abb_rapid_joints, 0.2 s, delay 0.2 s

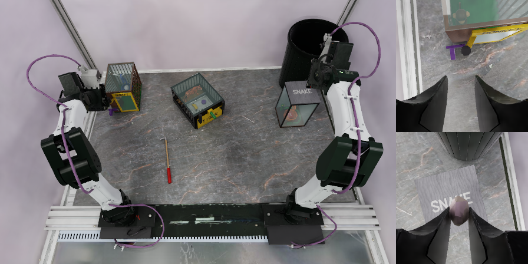R joints -12 93 88 -36 0 0, 432 -399 253, 75 -15 -65, -21 -98 0, 22. L joints 22 98 75 -23 18 17, 429 432 161, 73 -4 -69, -4 -100 1, 34. Camera -176 1 949, 50 4 -86, 0 -100 -4
T_ROB_R: MoveAbsJ [-12.0,93.2,88.3,-36.2,0.3,-0.3], vmax, fine, tool0;
T_ROB_R: g_MoveTo 21.7;
T_ROB_L: MoveAbsJ [21.8,97.5,74.7,-23.2,17.9,16.9], vmax, fine, tool0;
T_ROB_L: g_MoveTo 33.7;

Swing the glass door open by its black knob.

T_ROB_R: MoveAbsJ [-11.9,93.2,88.3,-36.2,0.4,-0.3], vmax, fine, tool0;
T_ROB_R: g_MoveTo 0.0;
T_ROB_L: MoveAbsJ [20.3,100.7,83.0,-33.0,16.7,17.8], vmax, fine, tool0;
T_ROB_L: g_MoveTo 34.5;
